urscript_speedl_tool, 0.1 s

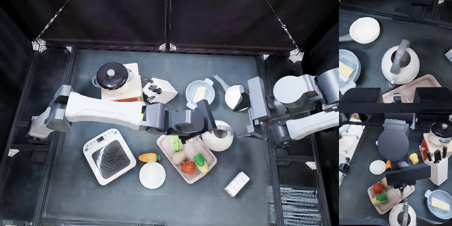R 207 629 210, -74 67 -4, -6 -1 100, 74. L 96 796 229, 66 73 19, 26 2 -97, 10. Camera 917, 1 94 35, 100 -1 0

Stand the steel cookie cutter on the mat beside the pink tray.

speedl(in_tool([0.000, 0.000, 0.000, 0.00, 0.00, 0.00]), a=5) # right
rq_move(0) # right
speedl(in_tool([0.006, -0.001, -0.004, 0.00, 0.00, 0.00]), a=5) # left
rq_move(237) # left
